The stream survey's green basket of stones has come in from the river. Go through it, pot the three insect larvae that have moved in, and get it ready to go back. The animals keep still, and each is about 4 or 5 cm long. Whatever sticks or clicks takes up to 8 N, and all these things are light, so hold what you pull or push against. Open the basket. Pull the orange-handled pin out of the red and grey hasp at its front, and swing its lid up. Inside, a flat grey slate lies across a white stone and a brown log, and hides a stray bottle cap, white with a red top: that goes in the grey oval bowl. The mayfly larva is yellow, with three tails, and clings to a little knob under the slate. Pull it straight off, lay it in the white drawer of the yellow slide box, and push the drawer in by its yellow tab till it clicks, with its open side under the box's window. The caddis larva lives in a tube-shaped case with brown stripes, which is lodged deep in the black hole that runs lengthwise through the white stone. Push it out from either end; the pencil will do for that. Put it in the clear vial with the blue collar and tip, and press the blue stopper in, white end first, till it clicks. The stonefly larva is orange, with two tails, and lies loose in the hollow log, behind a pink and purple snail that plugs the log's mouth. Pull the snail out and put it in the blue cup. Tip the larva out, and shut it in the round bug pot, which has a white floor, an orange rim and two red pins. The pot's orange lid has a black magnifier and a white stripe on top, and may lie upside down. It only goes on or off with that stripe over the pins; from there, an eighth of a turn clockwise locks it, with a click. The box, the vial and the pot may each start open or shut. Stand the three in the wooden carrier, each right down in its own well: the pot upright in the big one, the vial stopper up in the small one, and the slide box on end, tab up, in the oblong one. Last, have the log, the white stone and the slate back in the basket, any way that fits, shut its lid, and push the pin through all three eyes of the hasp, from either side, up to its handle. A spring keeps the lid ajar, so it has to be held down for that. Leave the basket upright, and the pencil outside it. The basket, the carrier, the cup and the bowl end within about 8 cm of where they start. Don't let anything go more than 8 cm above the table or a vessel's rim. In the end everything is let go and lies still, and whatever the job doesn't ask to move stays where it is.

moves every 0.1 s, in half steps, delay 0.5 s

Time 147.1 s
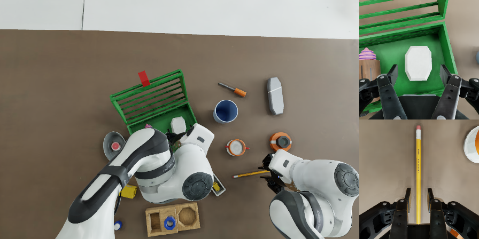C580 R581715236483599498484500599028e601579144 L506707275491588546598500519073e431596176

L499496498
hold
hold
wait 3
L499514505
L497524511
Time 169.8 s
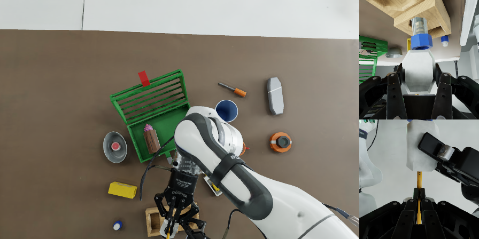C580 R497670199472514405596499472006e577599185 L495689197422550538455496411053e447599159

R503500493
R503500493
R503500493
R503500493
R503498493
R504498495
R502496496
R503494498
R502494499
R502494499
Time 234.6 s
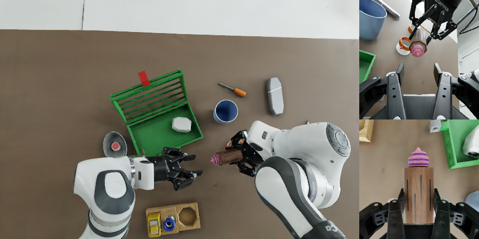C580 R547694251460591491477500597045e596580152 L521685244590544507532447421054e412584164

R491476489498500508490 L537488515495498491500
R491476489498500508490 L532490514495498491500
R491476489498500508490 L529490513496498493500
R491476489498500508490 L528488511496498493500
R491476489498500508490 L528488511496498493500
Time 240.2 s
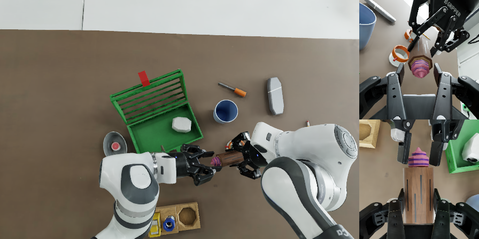C580 R546691249456589490477499597045e597580150 L536687246591541507530445422054e417589174

L496500500500500500469
L496500500500500500469
L496500500500500500469
hold
hold
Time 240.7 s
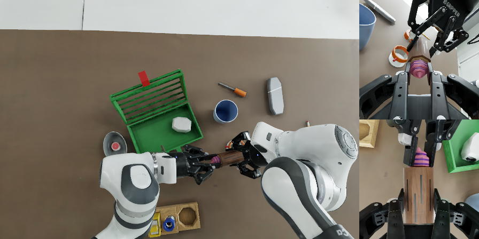C580 R546691250456589491477499597045e597580150 L536687246591541507530445422030e417589174

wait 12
L485496498
L474494495
L461492493
L452488494
R506500506 L448486494
R512500509 L446486495
R515502510 L449488496
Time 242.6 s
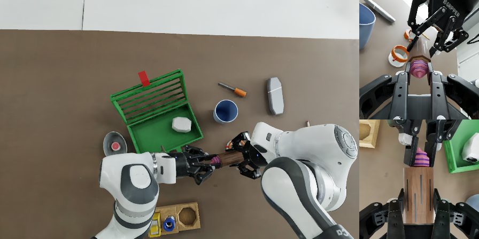C580 R546691249456589490477499597045e597580150 L536687246591540506530444423030e417589174

R512502509 L460490496
R511502510 L476488487
R508502509 L486486476
R508502509 L488484472
R508502509 L486482473
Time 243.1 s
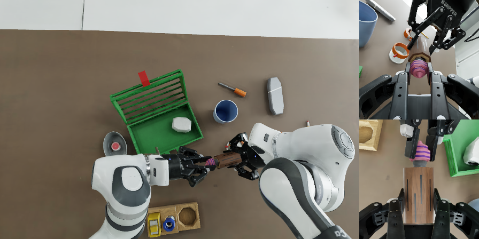C580 R544691248455589489476500597045e597580150 L530686245591540507530444423030e415587171

R508502509 L489482474
R508500509 L493484476
R508502509 L498486478
R506502510 L501488478
R505500509 L504488479
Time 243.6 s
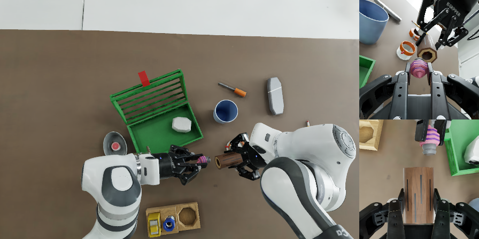C580 R545691248455589489476501597045e597580150 L525686246591541509532445423030e413586168

R503502510 L504488479
R502500508 L505488481
R502500508 L505488481
R502500508 L503490482
R502502508 L502492485
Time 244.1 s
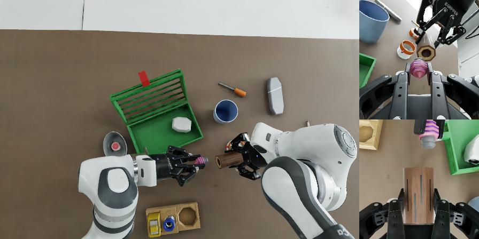C580 R545691248455589489477501597045e597580150 L523686246591541509532445423030e413585167

R502502508 L502492485
R502500508 L502492485
R502500508 L502492485
R502502508 L502494485
R502500508 L502494485
R502500508 L502494487
R502502508 L503494489
R502502508 L503496489
R502502508 L503496489
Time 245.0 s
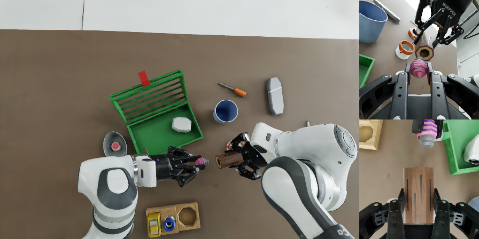C580 R545691248455589489477501597045e597580150 L523685245591540508531445423030e413585166

R502500508 L503496489
R502500508 L503496489
R502502508 L503496489
R502502508 L503496489
R502502508 L501498490
R504502507 L500498493
R504502507
R503502505
R503502505
R502502503
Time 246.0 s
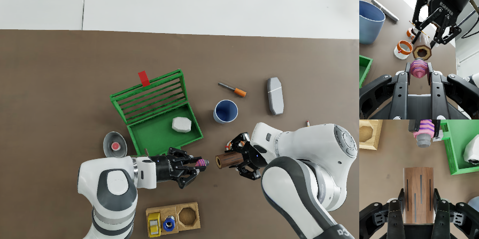C580 R545691248455589489477500597045e597580150 L524684244591540507531445422030e413585166

R502502503
hold
hold
hold
hold
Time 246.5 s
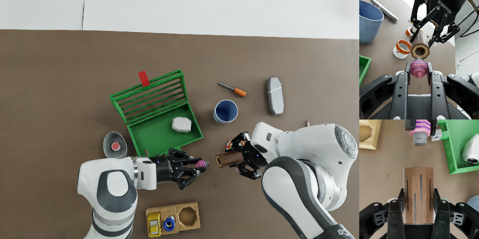C580 R546691249455589490477500597045e597580150 L523684243591540507530445422030e412585165

R528492511501506497490 L486494508503500505490
R554482521499514498490 L471490515505502509490
R576472529500520500490 L458484520510504513490
R563474523498518501490 L465488519508502509490
R563470520498518501490 L486484527511504514490
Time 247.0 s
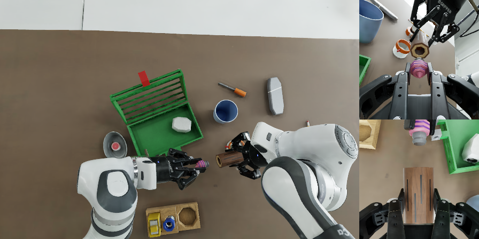C580 R546691249455589490477500597045e598580150 L523684243591541507530445422030e412584165

R564468518496518500490 L508484533512506521490
R572464520494522501490 L525480546515508526490
R557470513494518501490 L529480545513502518490
R533478504494512501490 L545482559515506521490
R510486497494506501490 L556492571519510528490
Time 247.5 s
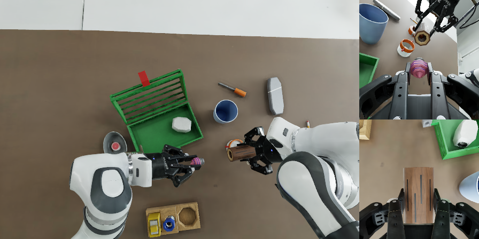C580 R556689254455589495485498599045e599579149 L519682246589545506531449420030e411584163

R495490491493504500490 L551500565516508523490
R495492491493504500490 L564504580516510523490
R493492492493504500490 L568514587518514526490
R493492492494504501490 L558516577514510520490
R493492492494502501490 L567514588515510521490
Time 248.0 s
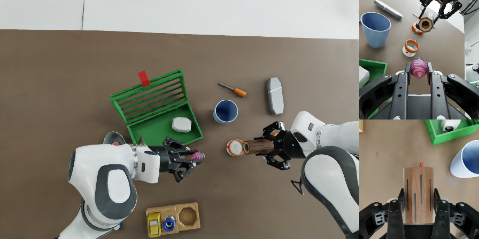C580 R567685258455589500493497600045e601579147 L520678250582558504532460414030e412584163

R493492492494502501490 L570518593517514525490
R493492492494502501490 L562516577514512520490
R493492492494502501490 L572516581511516519490
R493492492494502501490 L574522584511522526490
R494492494 L562522573508518521490
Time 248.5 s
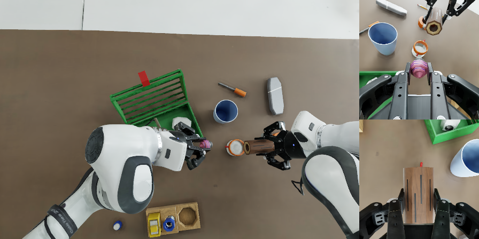C580 R567685258455589500493497600045e601579147 L526675259569572503530475408030e415587170

R496496498 L568526578508518521490
L572534581509520523490
L572544581509524527490
L576548580508524525490
L575566574508522521490
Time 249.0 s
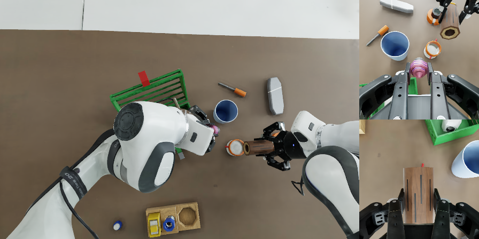C580 R567685257455589498494499600045e601579147 L532675270556583504524488404030e421594180

L569580566508518516490
L560576550507514512490
L550574533504510507490
L540566520504508502490
L533558513503506501490
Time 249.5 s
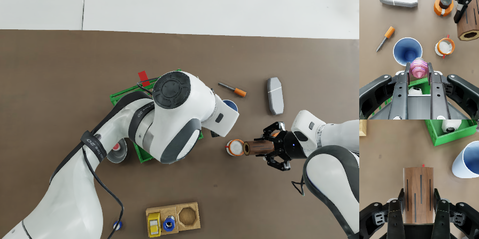C580 R566684257454589498494500600045e601579147 L538677281541591502513496401030e431606190

L526554508504506500490
L525548506505506501490
L525540506507506500490
L527542507506506499490
L527544507506506499490
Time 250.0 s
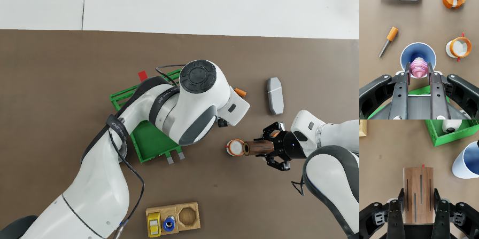C580 R566684257454589497494500600045e601579147 L543687288535594501508498400030e439621198

L527548507506506499490
L527550507506506499490
L527544507508506498490
L527538507508506498490
L526532505508506498490
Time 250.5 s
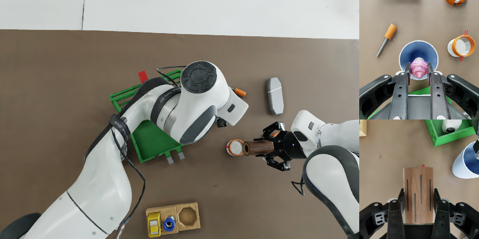C580 R566684257454589497494500600045e601579147 L542690288534594500508497400030e440622198

L525530503506506499490
L524530502506506499490
L524530502506506499490
L524530502506506499490
L524530502506506499490
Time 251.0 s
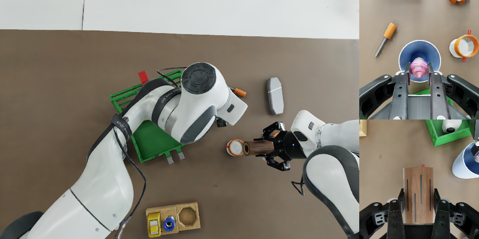C580 R566684257454589497494500600045e601579147 L543693288534594500509497400030e440623199

L524530502506506499490
L523528503506506499490
L515522502503504498490
L509510504
L503500505
L501494506
L502494503
L502494503
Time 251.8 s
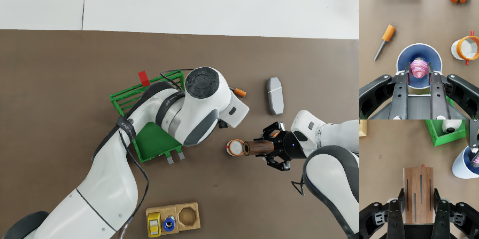C580 R566684257454589497494500600045e601579147 L545696288534594502507499400030e442625199

L502494503
L502494503
L502494503
L502494503
L502494503
L504494502
R510514508501492497490 L504494502499502498514
R516528516501484495490 L504494502499502498512
R523540523501474495490 L503466501499502498512
R526546531503468493490 L503438501499500498508
R527550537501466495490 L481420492
R528550539501464495490 L461414481496498500500
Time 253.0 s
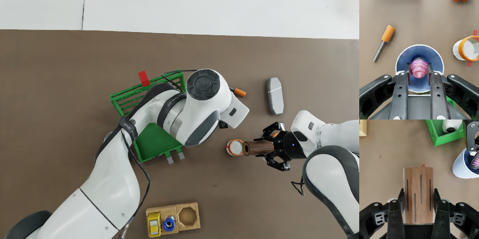C580 R566684257455589497494500600045e601579148 L546698288534594502506500400030e442625199

R519550533500470496490 L429436468495494503500
R515548526499476498490 L403460455492492502500
R510546517498482501490 L386484445492490502500
R508532514501486502490 L406494449493492500500
R505516513501490502490 L405498443493494500500
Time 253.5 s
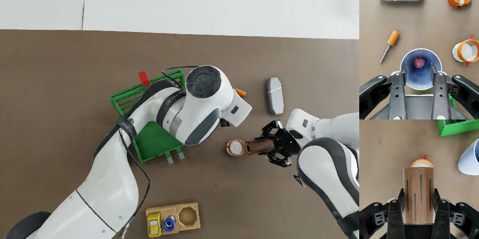C580 R570692259460591493482499598045e600580154 L546691290535593504506502400042e441624198

R504504514502494503490 L406498440495494499500
R503496512502494503490 L399498437495494499500
R503496512502494503490 L418496444495494499500
R503496510502494503490 L414494442496494498500
R503496510502494503490 L412492443495494496500
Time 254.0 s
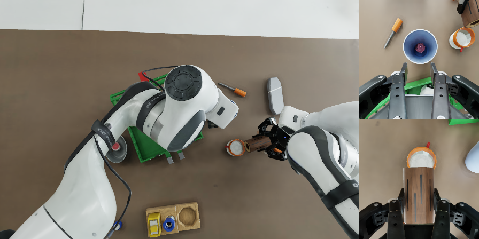C580 R572701261463592488472501596045e598583163 L533685288533594506510502401041e434610193

R503498510502494503490 L404494441495494496500
R503498510502494503490 L420496448495494496500
R503498510502494503490 L417494447498494497500
R503498510502494503490 L415494444498494497500
R503498510502494503490 L411494444498494497500
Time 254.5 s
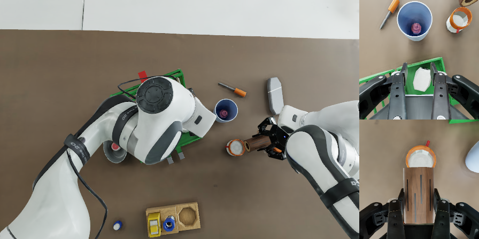C580 R572701262463592488472501596045e598583163 L520685282532594506514502401041e426599186

R502498508 L423494448498494497500
R501498506 L429492451498494497500
L440492454498494497500
R496498500 L448494459498496497500
R495498499 L454494462
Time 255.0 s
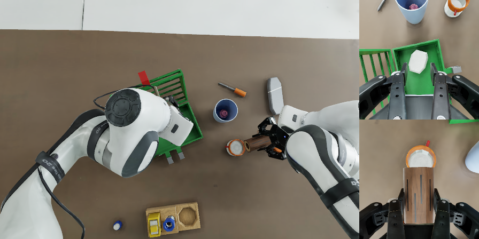C580 R572701262463592488471500596045e598583163 L506685277533594507518501402041e419592178

R495498499 L461494465
R495498499 L467494468498498497500
R495498499 L473494470
R495500499 L475494473
R495500499 L476494472499498494500
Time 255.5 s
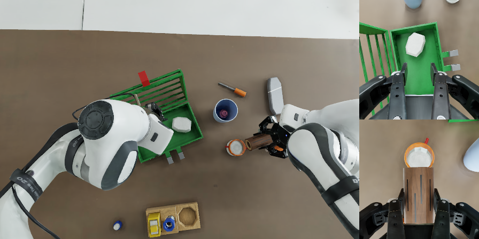C580 R573701263464592489469499595045e598583164 L494685273532594508521501402041e414587171

R495500499 L476494475499498494500
R496498500 L480494475
R496498500 L484492477
L492492479
L495492480
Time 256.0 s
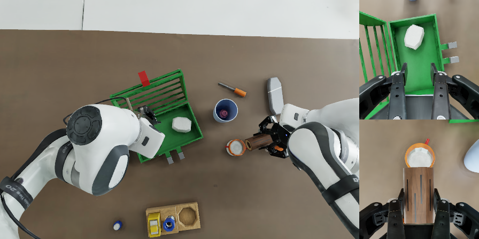C580 R573701263463592488469500595045e598583164 L489685271531595508522501402041e412585168

L496494481
L496494481
L496494481
L496494481
L496494481
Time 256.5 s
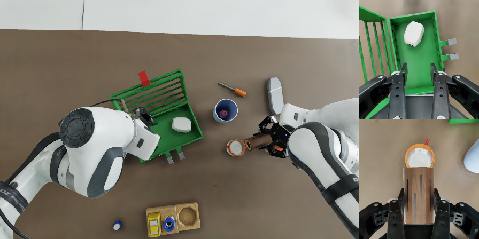C580 R573701263463592488469500595045e598583164 L487685270532594508522501403041e411585166

L495494484
L495494487
L498496492
L502498496
L503500498
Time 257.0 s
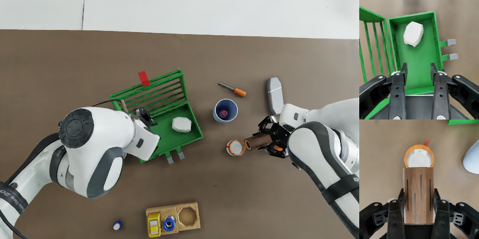C580 R573701263462592488469500595045e598583164 L487685269533594508523500403041e410584166

L504500500
L504500500
L504500500
L504500500
L504500500
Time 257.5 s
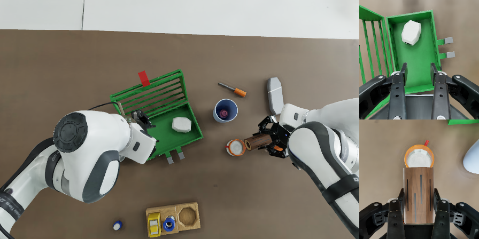C580 R573701263462592488469500595045e598583164 L486684268534594508523500403041e410584164

L504500500
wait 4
R499506498505500485490
R496510498509500472490
R495506496514500457490
R491496493516502449490
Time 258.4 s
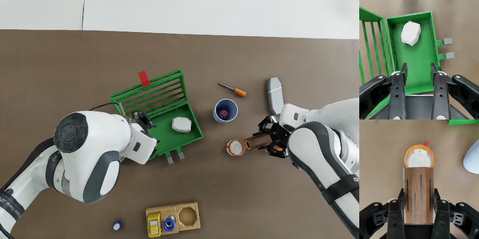C580 R573701263462592488469500595045e598583164 L486684267534594508523500403041e410584164

R487484489519504447490
R487476487520504448490
R490474487523504449490
R493476488524504451490
R492478491524504451490
R489478490524502451490
R486480492524502451490
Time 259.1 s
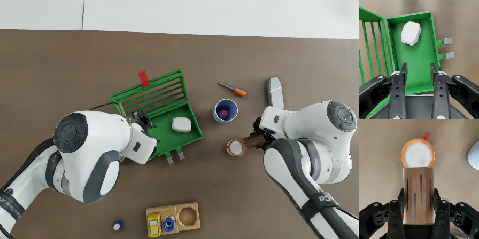C580 R571702264486599493467502594045e596583162 L486684267534594508523500403041e410584164

R487480489522502452490
R485480490522502452490
R485480495522500452490
R488484503518500464490
R484488508518500464490
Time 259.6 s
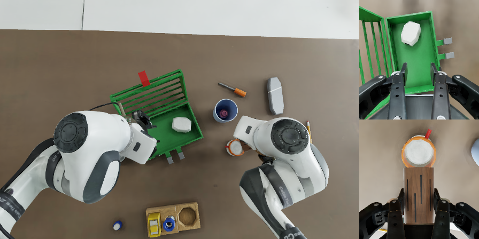C580 R570699263518598504468502595045e593582158 L486684267534594508523500403041e410584164

R485490514519500461490
R486492515518500468490
R479494515519500465490
R477492516520500463490
R480490517520500467490
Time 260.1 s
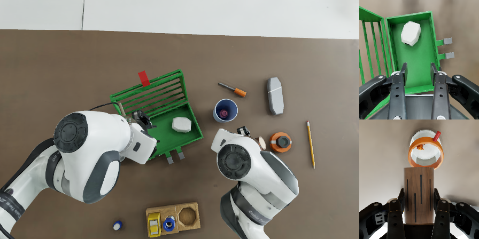C580 R568697259544589512468502595045e590582157 L486684267534594508523500403041e410584164

R478492518517500478490
R483494519513498487490
R491492520512498493490
R493490520510498494490
R494488517510498494490
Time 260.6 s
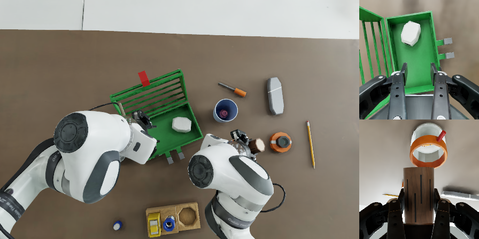C580 R567696258561577517469503595045e586583161 L486684267534594508523500403041e410584164

R494490517510498494490
R492492519511498496490
R491492517511498496490
R491492517511498496490
R491492517511498496490
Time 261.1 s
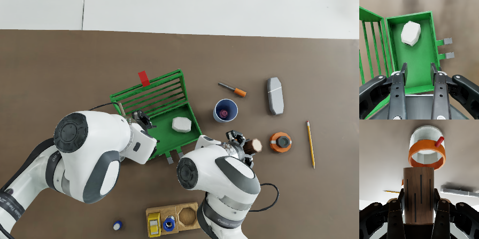C580 R565696258565574518470504595045e584585163 L486684267534594508523500403041e410584164

R491492517511498496490
R491492517511498496490
R492496514510498497490
R493498509505498497490
R499500505
R500500504
R502500503
R502500503
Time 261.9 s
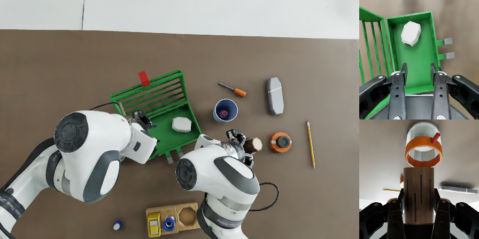C580 R565695259566572520470501595045e584585163 L486684267534594508523500403041e410584164

R502500503
R502498503
R502498503
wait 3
R497478502 L483500475
R491456501499500503490 L466500451
R488444500 L454500434
R461448500489496513490 L438496416
R435458497481492523490 L429492408
R417466494475492529490 L425488405
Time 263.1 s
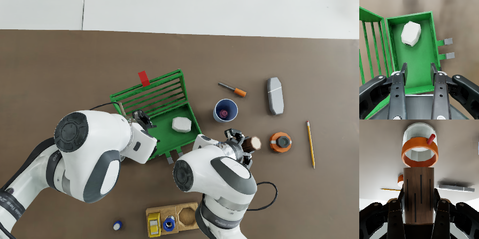C580 R564695260567571522469500595045e583585163 L487684268534594508523500403041e409584164

R405476494475490531490 L423490402
R399486495474490534490 L423492402
R398498498475490531490 L426494404
R394508503474488534490 L443494427
R393518508474488534490 L459494450
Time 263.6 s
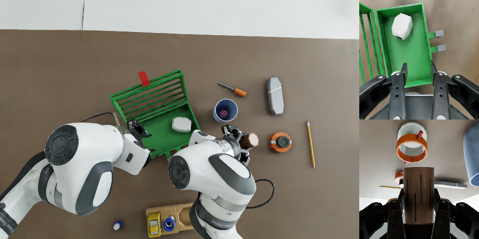C580 R559688263563575521468500595045e583585163 L482685259534594506522498402041e407582157

R392520511475488536490 L474496469
R392522513478488537490 L483498480
R390520515479486538490 L486500485
R393518515479486538490 L486500485
R393516515480486540490 L486498485
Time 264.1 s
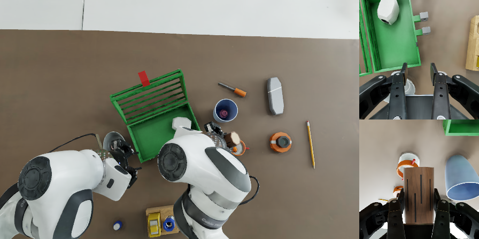C580 R542685262548587514464505593045e581586165 L472684246534594506522499402041e401579143

R392516518480486540490 L487498487
R392516518481488542490 L490496487
R392516518481488542490 L490494487
R390518519482488544490 L490494487
R405514517485488537490 L490496487
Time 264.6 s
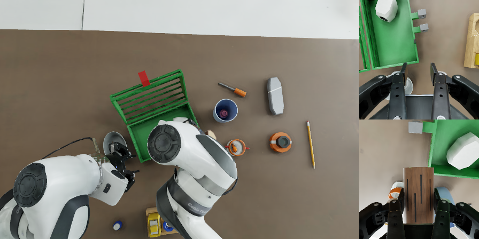C580 R523688263531595506457509590045e577590171 L471684245534594507522499402041e400579141

R405518517486488539490 L490496487
R403520516485488541490 L490496487
R422514514488490535490 L490496487
R421518517488490535490 L491494489
R415522518488490538490 L491494489
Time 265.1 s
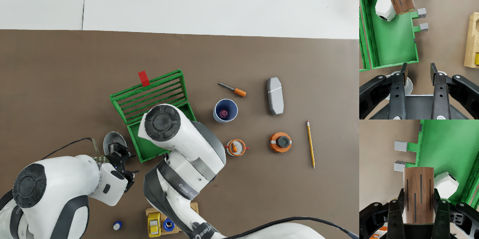C580 R506692265512599497451509587045e574595178 L471684244534594507522499403041e400579141

R428514515490490534490 L495496491
R435528516491492531490 L498498492
R441536514492492530490 L500498496
R447534513493494527490
R461536512495496524490
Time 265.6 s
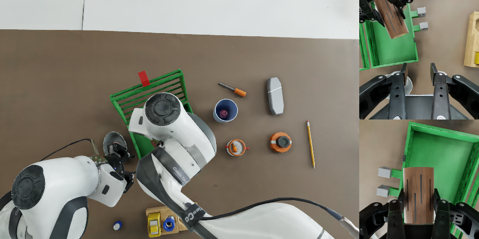C580 R492698266496599490445506583045e572600184 L470684244534594507522499403041e400579140

R471530510497498518490
R480524510498498515490
R484516508498498515490
R485510506499498514490
R485502506499498514490
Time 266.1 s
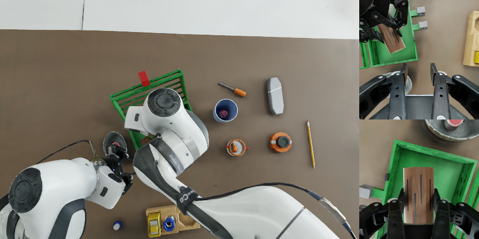C580 R483706267486598485441504581045e570606190 L469684243534594507523500403041e399579139

R487502505499498514490
R489502504499498514490
R489506504498498513490
R490508503498498513490
R490504503498498513490
